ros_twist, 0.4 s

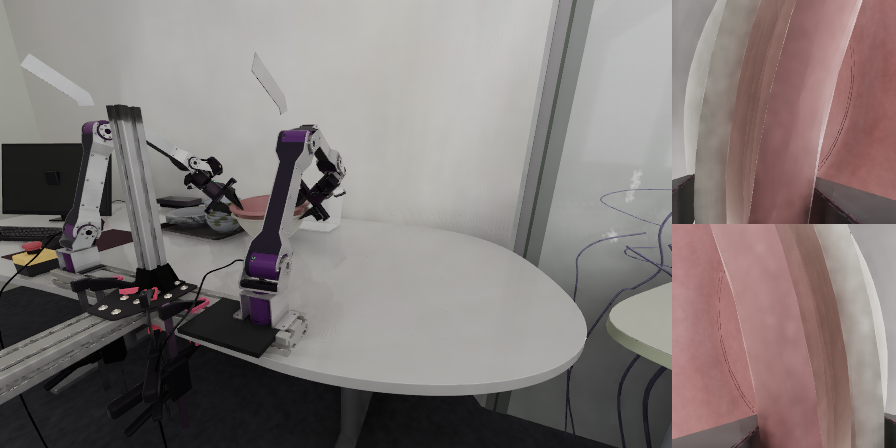R 445 -117 128, 8 73 -68, -8 -67 -74, 35. L 414 122 126, 27 -68 -68, 26 -63 74, 32. Camera -372 -583 348, 90 36 -27, 37 -93 0

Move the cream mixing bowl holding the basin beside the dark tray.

right_twist: {linear: {x: 0.002, y: 0.000, z: -0.029}, angular: {x: 0.00, y: 0.00, z: 0.00}}
right_gripper: {position: 0.027}
left_twist: {linear: {x: 0.002, y: 0.000, z: -0.028}, angular: {x: 0.00, y: 0.00, z: 0.00}}
left_gripper: {position: 0.025}
